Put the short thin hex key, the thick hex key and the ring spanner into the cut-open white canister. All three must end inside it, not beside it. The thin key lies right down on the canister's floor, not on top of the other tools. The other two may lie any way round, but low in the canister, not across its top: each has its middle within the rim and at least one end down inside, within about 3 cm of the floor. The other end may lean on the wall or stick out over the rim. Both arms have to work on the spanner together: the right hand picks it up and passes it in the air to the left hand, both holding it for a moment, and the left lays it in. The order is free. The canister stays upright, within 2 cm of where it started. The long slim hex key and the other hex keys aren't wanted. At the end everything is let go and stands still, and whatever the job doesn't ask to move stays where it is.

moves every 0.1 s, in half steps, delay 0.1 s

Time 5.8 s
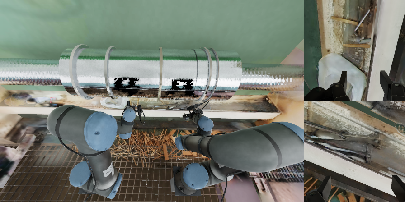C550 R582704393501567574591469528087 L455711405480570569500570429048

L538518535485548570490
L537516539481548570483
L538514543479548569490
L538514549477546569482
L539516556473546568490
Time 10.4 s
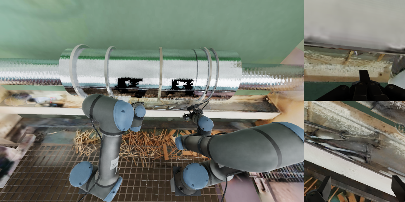C550 R582704393501567574591469528087 L467720427479563575404499473000

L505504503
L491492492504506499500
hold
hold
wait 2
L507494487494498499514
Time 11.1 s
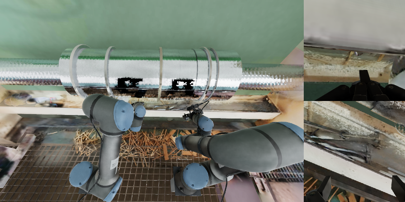C550 R582704393501567574591469528087 L467721427478563574404499473000

L516488475486498497507
L528480455476496497513
L537476442470494496500
L543472436468494495508
L543470436468494495500
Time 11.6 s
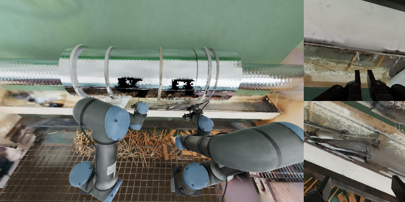C550 R582704393501567574591469528087 L472717419477574563405496470013

L536476446472494496500
L530478457476494497500
L517488479488498497500
L508494491
hold
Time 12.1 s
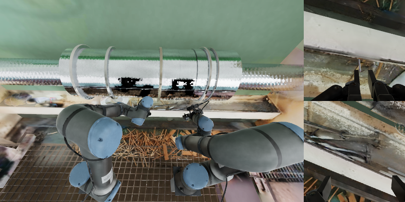C550 R582704393501567574591469528087 L479713409477584549406493468016

hold
hold
hold
hold
hold
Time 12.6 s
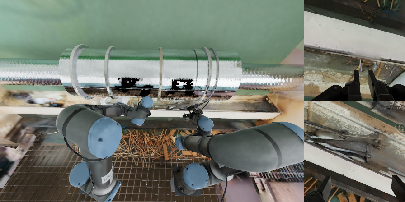C550 R582704393501567574591469528087 L479713409477584549406493468016

hold
hold
L495514515506502501500
L489526532512506503500
L478544557516510503500
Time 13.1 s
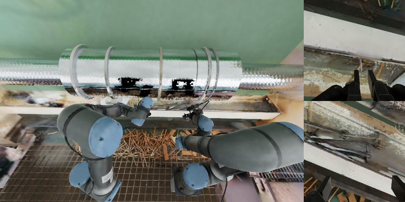C550 R582704393501567574591469528087 L478715412478583552405494469016

L475552568516512503500
L474562566510510500500
L478566557504506499500
L483556539498502498500
L488546528495500497500
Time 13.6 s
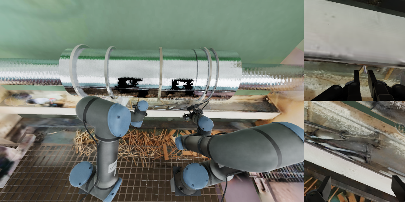C550 R582704393501567574591469528087 L473727424481579559403495475016

L493530515493500496500
L494524511492500498500
L497516505
L497512505496500499500
L499506504
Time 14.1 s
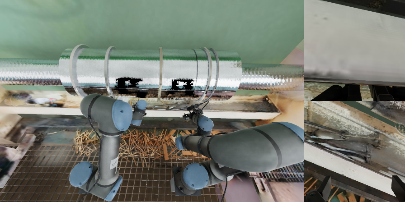C550 R582704393501567574591469528087 L472733427482582555403496475016

L497506503
L500504500498498500484
L498504500498498500485
L498504498498498500485
L498504498
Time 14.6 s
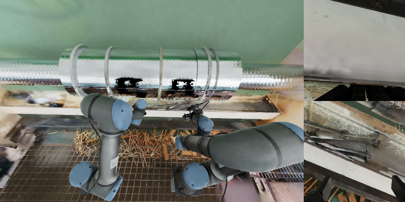C550 R582704393501567574591469528087 L472734427483582554403496474004

L498504498
L498504498
L498504498
L498504498
L498504498
L498504498
L498502500500502500497
L498498500502502500497
L496496499
L498494502504500501497
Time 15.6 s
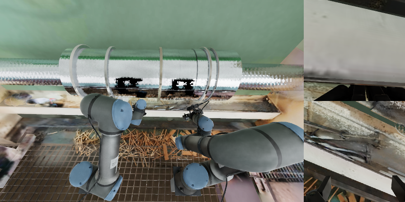C550 R582704393501567574591469528087 L472734427483582555403497475004

L498492502506502501497
L497490503506502501497
L496490499506502501497
L496488501506502501497
L494482501510504502497
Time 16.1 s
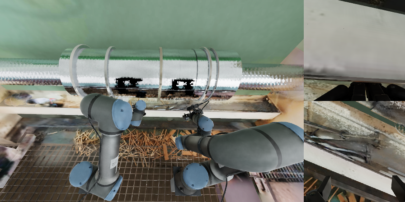C550 R582704393501567574591469528087 L471732427483580558403497476004

L493478503510504500497
L490470500514506501497
L488464497516508499497
L489460496518510502497
L487460493518508500497
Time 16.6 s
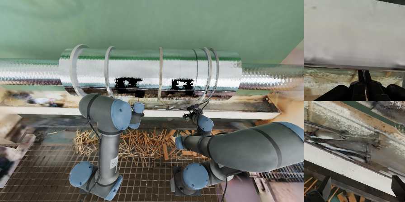C550 R582704393501567574591469528087 L469727427486573566402498481004

L488460491518508502497
L486460491518508500497
L491472494512506501497
L496486499506502499497
hold
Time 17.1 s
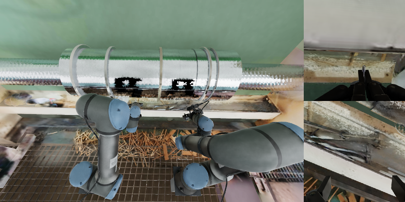C550 R582704393501567574591469528087 L467720425490565575401500487004

hold
hold
L480488500504502501497
L460478495508506502497
L428468491512510503497
L416464490512512501497
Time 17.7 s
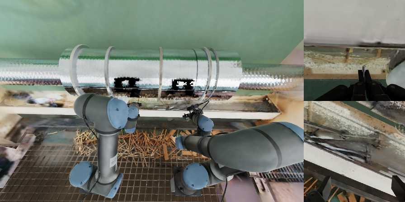C550 R582704393501567574591469528087 L461717424491562578401499490004

L399470493511512498497
L397480494507512497497
L390496497501510496497
L388502498497510495497
L392512505491510494497
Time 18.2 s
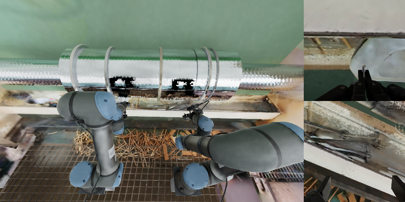C550 R582704393501567574591469528087 L440713423499558581400502498004

L402516510489510494497
L426518521487508495497
L443516529488504497497
L465524539492504498497
L472534545496506499497
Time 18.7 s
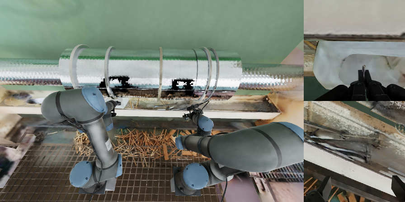C550 R582704393501567574591469528087 L422717427506565576400505503004

L481548543496508499497
L483550539492508500497
L491548525488506499497
L493540513488504499497
L496530501490502500497
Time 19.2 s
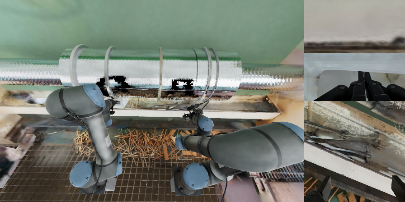C550 R582704393501567574591469528087 L418727435510569571400506508004

L496522499492500500497
L496514499494500501497
L498510498
L498506498496500499514
L498504500498500500513
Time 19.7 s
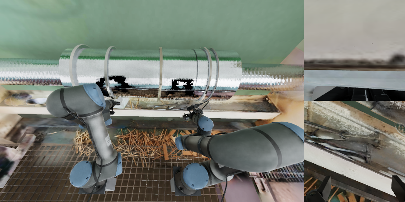C550 R582704393501567574591469528087 L418731435510573568401506508004

L498502500498500500513
hold
hold
hold
hold
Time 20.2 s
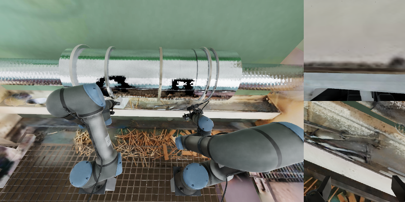C550 R582704393501567574591469528087 L418731435510574567401507508017

hold
R495504513505480477495 L503486505506502499500
R490508528510462455495 L505474507513502499500
R485514540514444435490 L509458504519502498500
R483514541514442434495 L511452496519500496500
R483514541515440430490 L519446479520496494500
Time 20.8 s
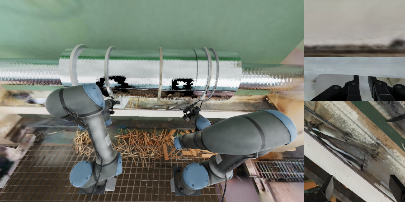C550 R580706398500561579565440547077 L419725436512567573401507510017

R483514541517442430495 L525444469520494494500
R483514541517442430490 L538452455515490497500
R483514541515442432495 L545460452509488498500
R484514544515442432490 L557476453500486500500
R484514544515442432495 L565486457496484501500
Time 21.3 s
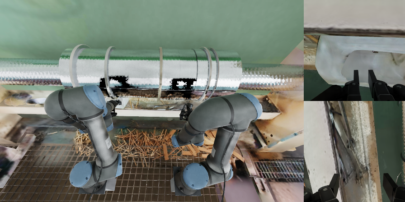C550 R576709408493553585499415553066 L426715427508559580400509503017

R484514544517440430490 L587496459485482505500
R485514542515440430495 L599500460478478506500
R484516544515440432490 L610502464472476506500
R484520546515440432495 L609504468470476508500
R484526548514440434490 L600504474472480508500
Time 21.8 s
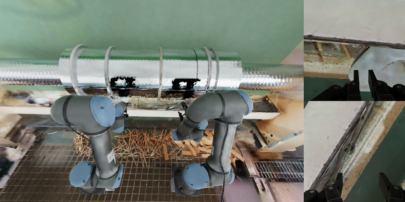C550 R572712417482550585440426531054 L446715419494570571401504487017

R484530546513440431494 L589502478476482507500
R484532546512440433491 L567504482483486504500
R484534546512438433500 L556502486485488503500
R486536544512438435500 L528502492491494502500
R486536544512440437500 L515498497
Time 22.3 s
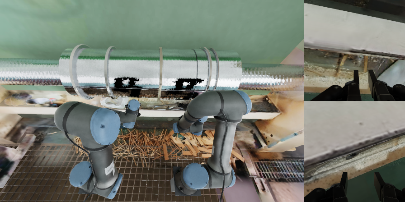C550 R568719428468555577406473481042 L463716415482581556403496475017

R490528537509450449500
R491522531505458458500
R497512516503478478500
R500502508502490490500
hold
